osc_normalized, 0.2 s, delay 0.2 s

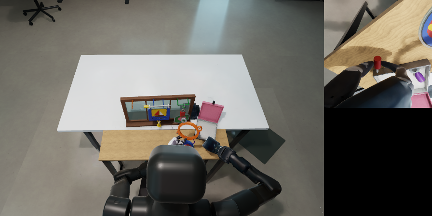R 399 -258 35, 26 -18 -95, 56 83 0, 12, tips 1 93 167, 1 130 179, -12 97 120, -32 101 120, -51 103 118. L 390 -95 204, 17 -82 54, 87 -13 -48, 12, tips -13 113 154, -13 153 160, 5 116 106, 20 117 104, 41 119 104. Camera -81 41 1200, 56 1 -83, 3 -100 1

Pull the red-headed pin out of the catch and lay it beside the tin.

[-0.001, 0.001, -0.037, 0.000, 0.000, 0.000, 1.00, 0.000, 0.000, 0.000, 0.000, 0.000, 0.000, 0.000, 0.000, 0.000, 0.000, 0.000, 0.000, 0.000, 0.000, 0.000, 0.000, 0.000, 0.000, 0.000, 0.000, 0.000, 1.00, 0.000, 0.000, 0.000, 0.000, 0.000, 0.000, 0.000, 0.000, 0.000, 0.000, 0.000, 0.000, 0.000, 0.000, 0.000]
